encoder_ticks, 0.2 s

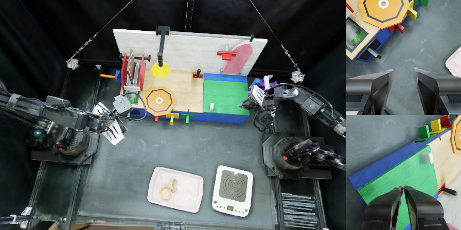R joints -58 -33 52 40 50 -146, 163 -242 174, 9 62 -78, 34 72 61, 0. L joints -12 -33 37 21 70 -55, 22 220 227, 28 -34 -90, -78 -63 -1, 25. Camera -230 26 990, 38 1 -93, 6 -100 1
1393,1672,2644,2498,2614,387,0,1916,1674,2464,2289,2849,1421,25

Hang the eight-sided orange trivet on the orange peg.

1395,1672,2638,2495,2618,391,0,1916,1674,2464,2289,2849,1421,26
